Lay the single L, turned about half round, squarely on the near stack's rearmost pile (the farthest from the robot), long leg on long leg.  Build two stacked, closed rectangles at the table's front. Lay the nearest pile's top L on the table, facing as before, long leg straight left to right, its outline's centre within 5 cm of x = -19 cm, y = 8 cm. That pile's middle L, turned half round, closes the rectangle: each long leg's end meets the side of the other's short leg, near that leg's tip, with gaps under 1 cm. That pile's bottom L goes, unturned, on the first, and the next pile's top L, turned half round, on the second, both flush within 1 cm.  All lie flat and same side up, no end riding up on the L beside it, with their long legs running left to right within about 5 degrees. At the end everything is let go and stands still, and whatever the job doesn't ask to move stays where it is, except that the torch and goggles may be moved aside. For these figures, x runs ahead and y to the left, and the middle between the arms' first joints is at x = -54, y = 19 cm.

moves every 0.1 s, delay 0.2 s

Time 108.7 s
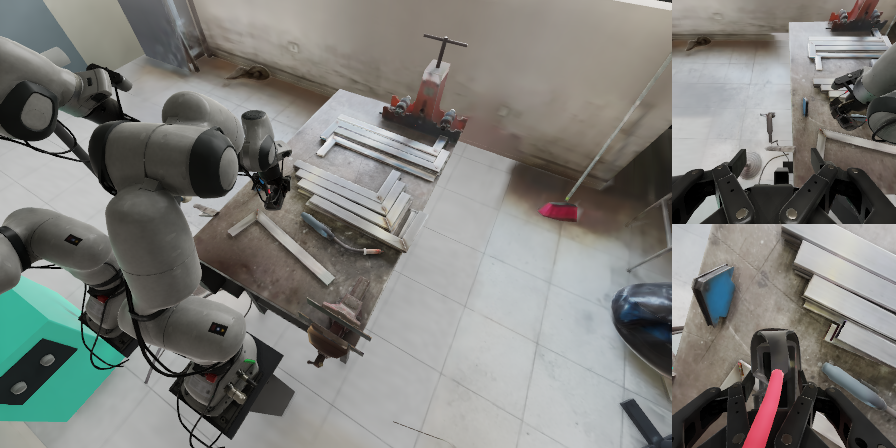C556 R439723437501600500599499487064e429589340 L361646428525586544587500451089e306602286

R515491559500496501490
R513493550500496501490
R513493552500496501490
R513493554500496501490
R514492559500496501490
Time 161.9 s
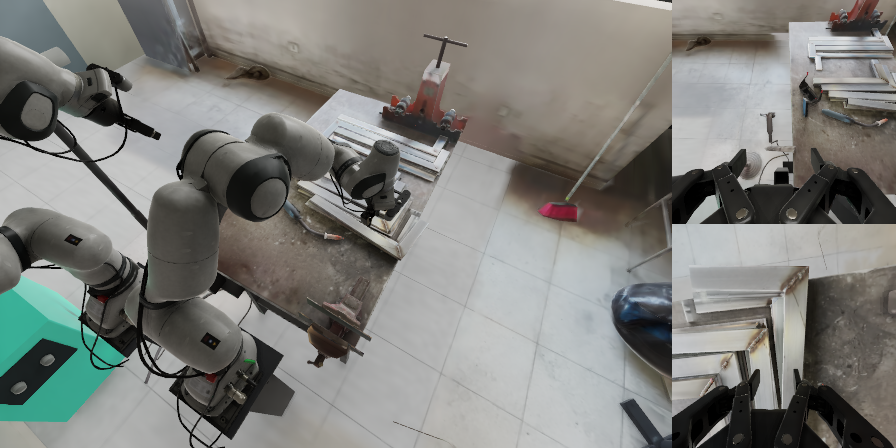C556 R529727407499600504439503421051e452597340 L361646428525586544587500451089e306602286

R495494489496503499500
R494493489496504499500
R494493489496504498500
R497493490496503498500
R499494491496503498500
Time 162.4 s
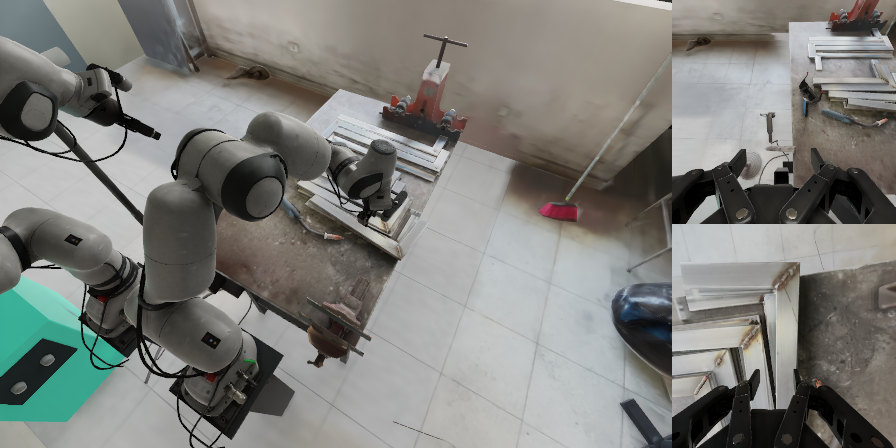C556 R526726405498600503438501422051e451595339 L361646428525586544587500451089e306602286

R502495492497503498500
R503495493497503498500
R504495493497502498500
R504495493497502498500
R503496495498502499500
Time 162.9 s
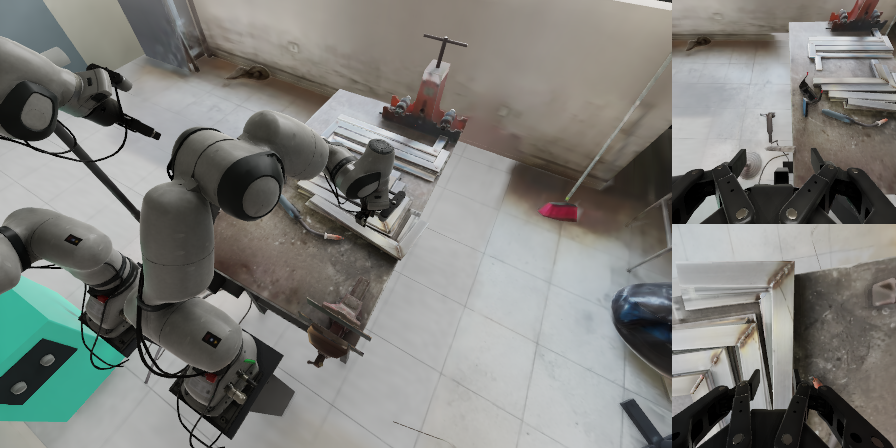C556 R525726405498600502437501422051e450594338 L361646428525586544587500451089e306602286

R501497497
R500499498
hold
hold
hold
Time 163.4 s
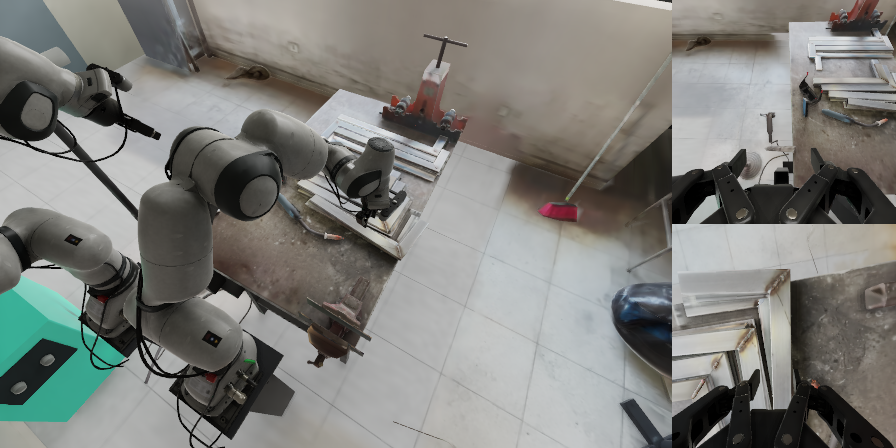C556 R526725403500600500435500424051e449594338 L361646428525586544587500451089e306602286

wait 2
R500512499500499500500
R499522497
R500524498
R502528500
R503529503501498498500
R504528505502497499500
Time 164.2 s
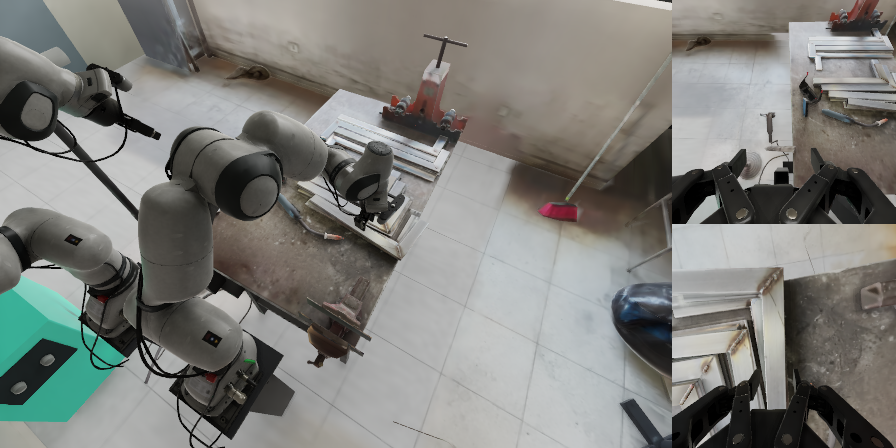C556 R524728401499600498435498424051e449594339 L361646428525586544587500451089e306602286

R504523507502497499500
R505521508503498499500
R505519508503498499500
R506518508503498499500
R505519508503498500500
